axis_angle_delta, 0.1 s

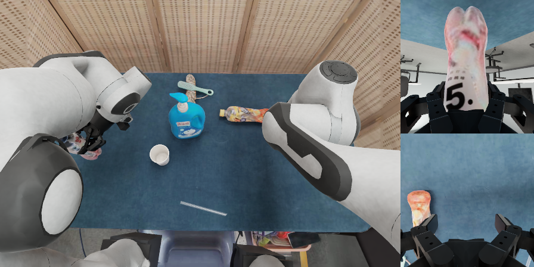R 454 -247 214, 1 -3 -100, -100 0 -1, 85. L 356 433 190, -59 67 -44, -75 -66 0, 56. Camera 158 2 881, 37 3 -93, 10 -99 1

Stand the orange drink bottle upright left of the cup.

right position: 4.0 3.0 -2.4; rotation: -0.99 0.15 0.08 4.6
left position: 0.1 1.2 -3.3; rotation: 0.44 0.49 0.75 7.8; gripper: 1.6
